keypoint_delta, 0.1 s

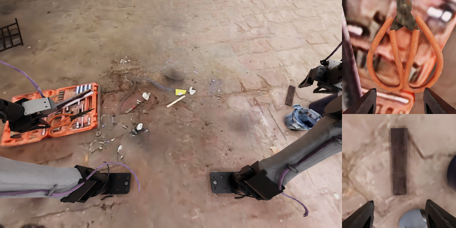R 592 451 307, 10 99 14, 87 -2 -49, 53. L -497 466 162, 5 100 6, 54 3 -84, 47. Camera 554, 0 92 38, 100 0 0

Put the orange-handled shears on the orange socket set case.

R500500500504500498496500502 L498464495506498491501502499
